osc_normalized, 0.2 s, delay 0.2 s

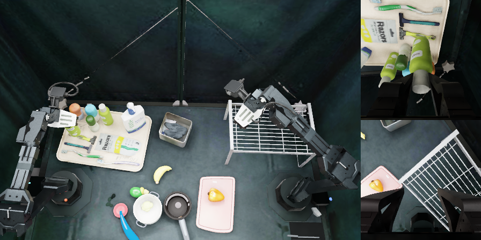R 200 -225 310, 11 13 -99, 75 -66 0, 54. L 227 450 191, 39 -4 -92, 10 100 0, 26. Camera -297 3 1304, 44 0 -90, 3 -100 1

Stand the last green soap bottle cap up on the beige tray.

[0.000, 0.000, 0.000, 0.000, 0.000, 0.000, -1.00, 0.070, -0.031, -0.103, 0.002, 0.003, -0.033, 0.44]
